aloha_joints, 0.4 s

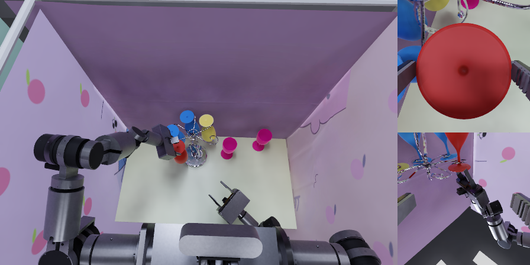R joints -124 101 84 -89 -62 -63 -141, 256 -35 247, 63 74 26, -76 65 0, 78. L joints 153 -96 -93 -86 -56 -27 -66, 440 163 331, 19 -40 -90, -95 -32 -6, 74. Camera 52 38 1330, 42 2 -91, 3 -100 -1
[2.668, -1.684, -1.624, -1.497, -0.973, -0.475, -1.144, 0.95, -2.164, 1.765, 1.471, -1.562, -1.090, -1.104, -2.453, 1.00]

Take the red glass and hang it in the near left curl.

[2.677, -1.684, -1.653, -1.506, -0.985, -0.421, -1.116, 0.43, -2.164, 1.765, 1.471, -1.562, -1.090, -1.104, -2.453, 1.00]
